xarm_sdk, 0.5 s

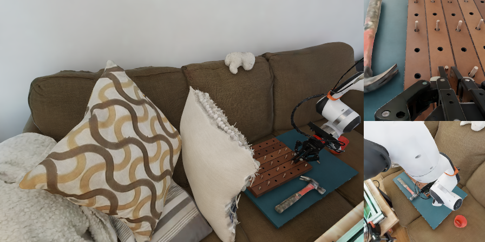R 434 -130 89, 0 82 -57, 100 0 1, 13. Camera 1 733 880, 70 -37 -60, -43 -90 5
arm.set_servo_cartesian([433.9, -130.5, 89.5, 179.5, -54.9, 90.4])
arm.set_gripper_position(126)

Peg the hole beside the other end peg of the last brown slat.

arm.set_servo_cartesian([430.0, -152.5, 123.4, 187.6, -49.9, 75.4])
arm.set_gripper_position(124)
